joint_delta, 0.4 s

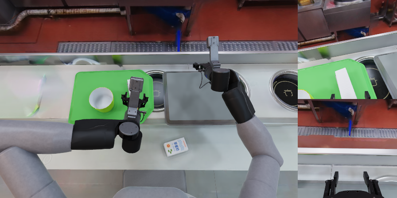R joints 53 38 -40 -84 91 54 -51, 647 -252 177, 71 -2 -71, -2 -100 0, 56. L joints -109 34 112 -126 -132 -4 77, 462 75 234, 80 -1 -60, -11 -98 -14, 69. Camera 140 9 949, 39 1 -92, -2 -100 -2

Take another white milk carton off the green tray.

R518517467500523480502499 L518500507524504394509501
